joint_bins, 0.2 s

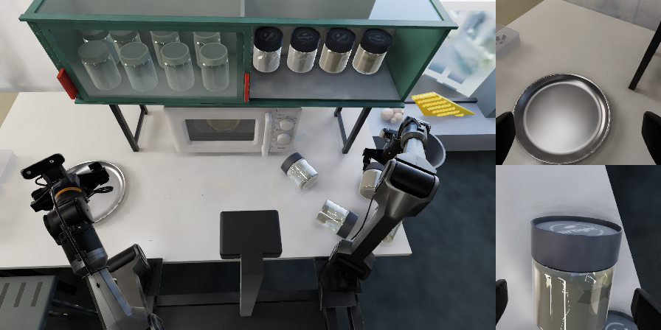R joints -32 105 -75 0 65 -7, 302 -471 101, 1 -1 -100, -41 -91 1, 98. L joints 38 31 -44 0 50 0, 165 406 290, 71 45 -55, 55 -84 1, 98. Camera -197 -5 918, 54 -3 -84, -1 -100 2

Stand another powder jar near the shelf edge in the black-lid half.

128 142 129 127 123 129 254 128 128 128 128 128 128 255
